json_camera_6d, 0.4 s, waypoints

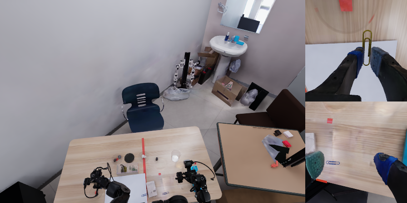R 193 483 1030, -31 25 92, 95 -1 32, 60. L -368 594 1104, -10 66 75, -5 -75 66, 8. Camera 1281, -3 -67 -74
{"right": {"position": [0.193, 0.483, 1.030], "rotation": [-0.085, -0.968, 0.237, 0.948, -0.005, 0.317], "gripper": 0.060}, "left": {"position": [-0.368, 0.594, 1.104], "rotation": [-0.994, -0.025, -0.107, -0.052, -0.754, 0.655], "gripper": 0.008}}

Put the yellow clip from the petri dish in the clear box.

{"right": {"position": [0.193, 0.483, 1.030], "rotation": [-0.085, -0.968, 0.237, 0.948, -0.005, 0.317], "gripper": 0.060}, "left": {"position": [-0.308, 0.574, 1.116], "rotation": [-0.905, -0.379, 0.192, 0.415, -0.688, 0.595], "gripper": 0.004}}
